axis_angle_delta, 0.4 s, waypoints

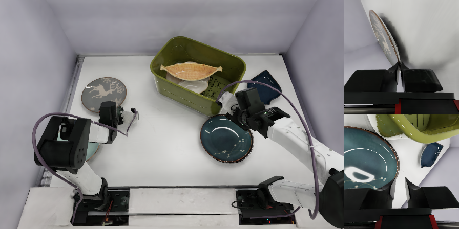R 289 -253 117, 58 -3 -81, 64 -60 48, 28. L 383 342 24, 79 15 -60, -59 -11 -80, 5. Camera -108 43 854, 49 0 -87, -1 -100 0

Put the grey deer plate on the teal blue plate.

right position: 5.0 -3.3 -0.4; rotation: 0.39 -0.29 0.87 18.2; gripper: 2.9
left position: 0.9 0.4 4.7; rotation: 0.16 -0.96 0.24 5.2; gripper: 0.0
